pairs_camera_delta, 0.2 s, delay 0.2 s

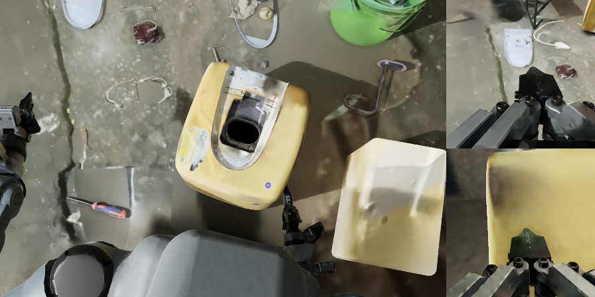R 172 108 1164, -11 -93 36, 1 36 93, 0. L -483 -133 1061, -3 -80 60, 100 -3 0, 0. Camera 1443, 0 -21 -98

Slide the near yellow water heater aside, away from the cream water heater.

R: position x=-27 y=-1 z=-16 rotation rx=+0.9 ry=-2.0 rz=-3.5 | L: position x=+0 y=+0 z=+0 rotation rx=-0.1 ry=+0.0 rz=+0.0
